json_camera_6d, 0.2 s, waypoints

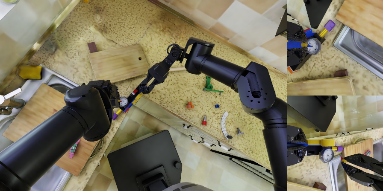R -10 -19 737, -58 63 52, -75 -66 -3, 6. L -118 25 679, 7 15 99, -8 -98 16, 11. Camera 799, 14 -19 -97
{"right": {"position": [-0.010, -0.019, 0.737], "rotation": [-0.323, 0.404, -0.856, -0.747, -0.664, -0.032], "gripper": 0.006}, "left": {"position": [-0.118, 0.025, 0.679], "rotation": [-0.994, 0.093, 0.058, -0.083, -0.984, 0.157], "gripper": 0.011}}

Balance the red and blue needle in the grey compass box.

{"right": {"position": [-0.008, -0.013, 0.743], "rotation": [-0.331, 0.403, -0.853, -0.758, -0.652, -0.013], "gripper": 0.000}, "left": {"position": [-0.113, 0.025, 0.684], "rotation": [-0.994, 0.092, 0.058, -0.081, -0.984, 0.157], "gripper": 0.000}}
